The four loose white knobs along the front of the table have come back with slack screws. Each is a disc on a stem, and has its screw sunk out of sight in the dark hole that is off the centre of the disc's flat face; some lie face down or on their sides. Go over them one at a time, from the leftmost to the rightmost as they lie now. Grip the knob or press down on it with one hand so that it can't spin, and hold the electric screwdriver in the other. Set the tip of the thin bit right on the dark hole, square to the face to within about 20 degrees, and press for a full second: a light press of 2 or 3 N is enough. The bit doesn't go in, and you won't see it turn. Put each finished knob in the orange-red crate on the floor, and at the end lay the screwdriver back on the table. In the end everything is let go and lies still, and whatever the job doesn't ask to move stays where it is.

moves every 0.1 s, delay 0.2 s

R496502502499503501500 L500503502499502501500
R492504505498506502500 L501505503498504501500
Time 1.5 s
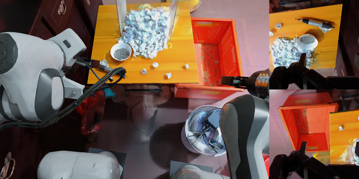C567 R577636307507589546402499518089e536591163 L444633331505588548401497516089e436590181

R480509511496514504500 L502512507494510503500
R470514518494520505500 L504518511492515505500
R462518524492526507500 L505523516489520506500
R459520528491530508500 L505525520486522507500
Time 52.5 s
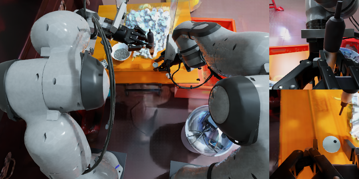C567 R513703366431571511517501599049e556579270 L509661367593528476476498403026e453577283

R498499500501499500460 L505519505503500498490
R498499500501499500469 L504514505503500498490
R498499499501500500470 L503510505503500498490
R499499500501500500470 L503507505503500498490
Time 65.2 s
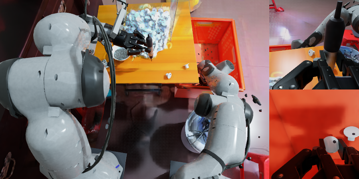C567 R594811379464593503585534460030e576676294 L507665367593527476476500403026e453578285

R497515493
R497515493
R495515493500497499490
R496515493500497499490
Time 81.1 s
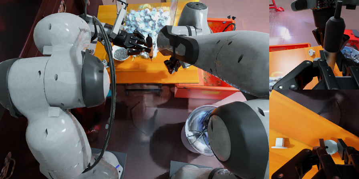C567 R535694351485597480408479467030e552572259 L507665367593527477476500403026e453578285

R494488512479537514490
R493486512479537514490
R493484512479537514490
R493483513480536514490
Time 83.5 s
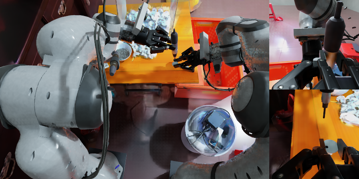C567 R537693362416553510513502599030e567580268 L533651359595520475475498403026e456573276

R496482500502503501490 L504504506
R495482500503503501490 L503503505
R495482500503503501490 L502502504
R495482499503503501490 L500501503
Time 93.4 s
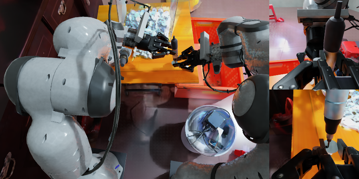C567 R536690362415552513516500599030e566578265 L534663361595519476475501403026e458577282

R509504498 L462466505500500504490
R520507498498503496490 L458481505499499504490
R531509498496505493490 L460492504499499504490
R545508499491510486490 L471494501498500502490
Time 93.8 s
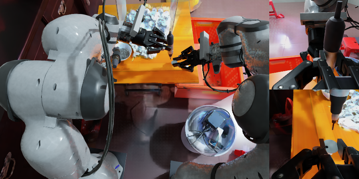C567 R536690362416552514516500599030e566578265 L526658364594525477476502403026e455575280

R554506501487515479490 L481493498
R558502503484519473490 L490490496498502499490
R558498503482521469490 L494488495498502499490
R557497502482523468490 L496486495498502498490
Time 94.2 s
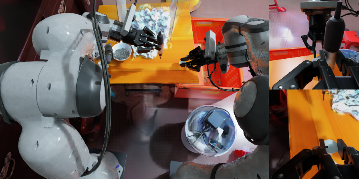C567 R550692363426565517527506596030e565576262 L518661366593529479477501403026e453575280

R557497501482524467490 L497485496498502498490
R557498500482524468490 L497485496498502498490
R558500499482524468490 L497485496498502498490
R559501502483524469490 L497484497498502498490
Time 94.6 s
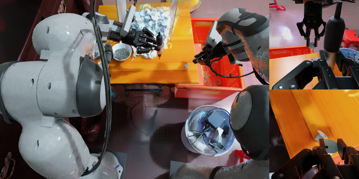C567 R567690365455588515550510586030e561573258 L518661366593530478477501403026e453575280

R560502506484524469490 L497484497498501497490
R557516513487524476490 L497484497498501497490
R553532519490524483490 L498484497498501497490
R549561527494523493490 L498484496498501497490
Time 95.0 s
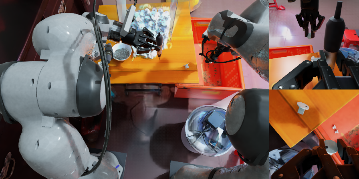C567 R583688364487599506571505571030e560573259 L518661366593530478477501403026e453575280

R547583533497523500490 L498484496498501497490
R545598538500522505490 L498484496498501497490
R542604541502522508490 L498484496498501497490
R539605541503523509490 L498484496498501497490
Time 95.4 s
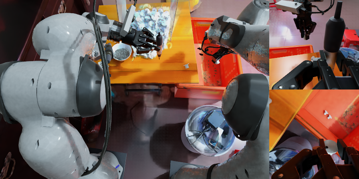C567 R595705369491600503585506553030e564582270 L518661366593530478477501403026e453575280

R535604542503524510490 L498484497498501497490
R524605539501526509490 L499487498
R516606537500528509490 L500490498
R508609535498529508490 L501493498
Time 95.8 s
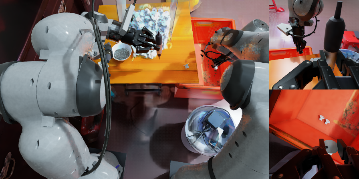C567 R605734377483598507594514532030e573601286 L517659365593528477476501403026e453575280

R502611533497530508490 L501494498
R501612532496531507490 L501494498
R501613530496531507490 L501494498
R496608523495529507490 L501494498
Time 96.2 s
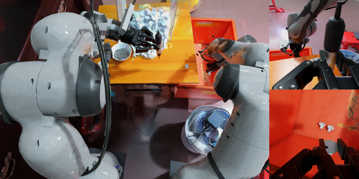C567 R605763383477597508597523503030e578626296 L517659365593528477476501403026e453575280

R489603515494527508490 L501494498
R477590500492522511490 L501495499
R467579489491518513490 L500496499
R463567481491514513490 L500498499
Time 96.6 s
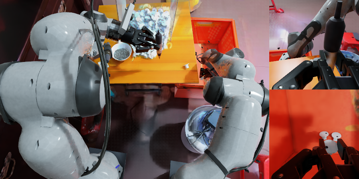C567 R601792385472596507592529474030e578653298 L517658365593527477476500403026e453575280

R463558478492512513490
R471545482494509511490
R479534486495508509490e491544486
R488523491497506506490e492533489
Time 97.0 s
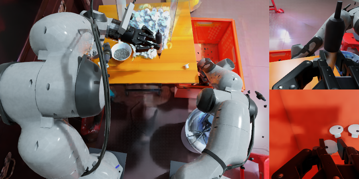C567 R590809378461592502585537461030e577670295 L517658365593527477476500403026e453575280

R494516494498504504490
R496512496
R497510497
R499509496
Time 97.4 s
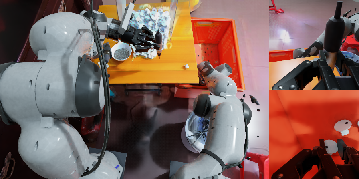C567 R587813377456590503580541456030e575677293 L517657365593527477476500403026e453575280

R499509495
R500506497
R502503499499500500490
R502504498
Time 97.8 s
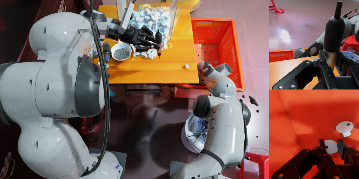C567 R586813377456590503580541456030e575678293 L517657365593527477476500403026e453575280

R502505496e496507499
R501507494e496507499
R500509493
R499509493
